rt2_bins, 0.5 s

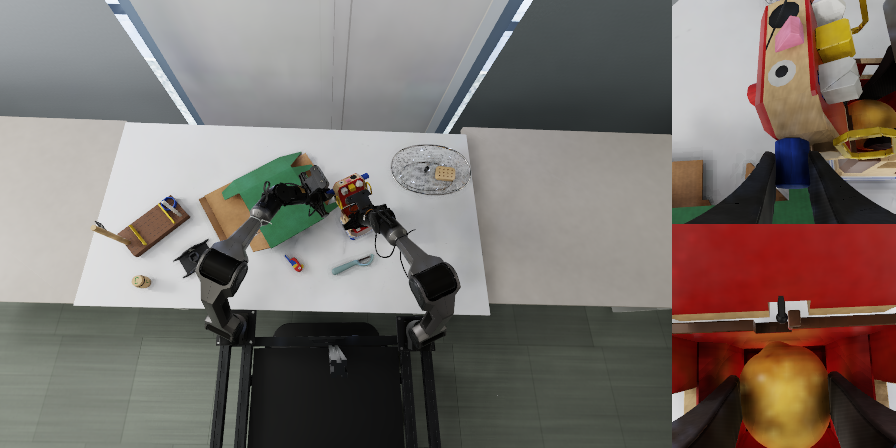R 388 -98 75, 39 23 -89, 50 -86 -1, 50. L 428 14 161, 37 -63 -69, -87 -50 0, 20. Camera 0 0 1108, 32 -2 -95, 3 -100 3

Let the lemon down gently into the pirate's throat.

0 128 128 128 128 128 128 88 128 128 128 128 128 128 255
